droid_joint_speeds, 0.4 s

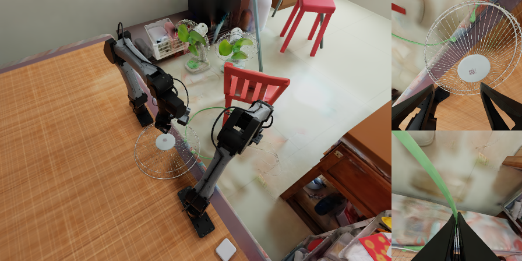R joints 21 133 103 -70 1 -1, 373 -158 11, -17 -8 -98, 38 -93 1, 5. L joints -73 84 68 -74 1 -32, 67 64 139, -1 0 -100, -66 -75 1, 85. Camera -86 -451 874, 28 48 -83, 86 -50 0

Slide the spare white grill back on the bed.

[0.00, 0.00, 0.00, 0.00, 0.00, 0.00, 1.00, 0.39, 0.09, 0.05, 0.04, -0.02, -0.34, 0.14]
